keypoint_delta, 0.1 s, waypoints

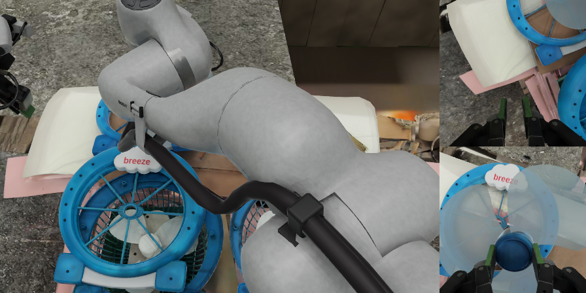R -123 808 628, -3 97 25, 96 -4 27, 51. L -384 756 530, 18 98 9, 90 -13 -42, 25. Camera 971, 0 86 51, 100 0 0

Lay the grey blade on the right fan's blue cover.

R460528513547499514471499492 L502499491497500499504500493
